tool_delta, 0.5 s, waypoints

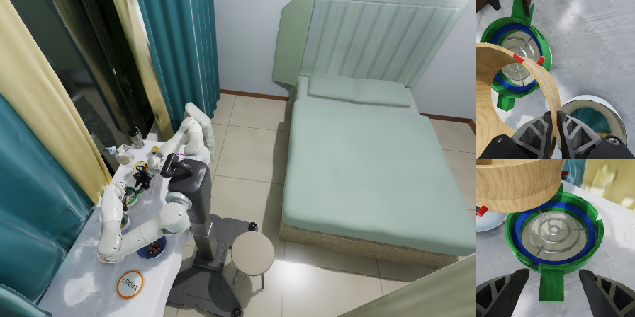R -663 1427 895, -63 70 -33, -47 -1 88, 53. L -710 1367 744, -21 95 23, 64 31 -70, 3. Camera 1519, 0 78 63, 100 0 0

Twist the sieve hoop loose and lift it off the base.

R523505498503491494499 L469522489500500500497
